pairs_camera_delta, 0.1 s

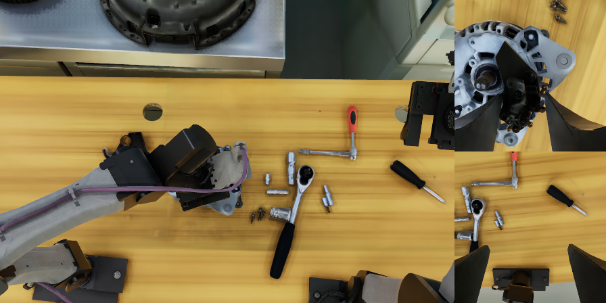R 352 -30 694, 4 -17 98, 100 8 -3, 87. L -44 73 832, 54 14 83, 21 93 -29, 48. Camera 956, 0 -32 -95

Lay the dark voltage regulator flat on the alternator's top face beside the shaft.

R: position x=+0 y=+0 z=+0 | L: position x=-2 y=-2 z=+9 rotation rx=-0.8 ry=-1.1 rz=+0.3 grip=-42
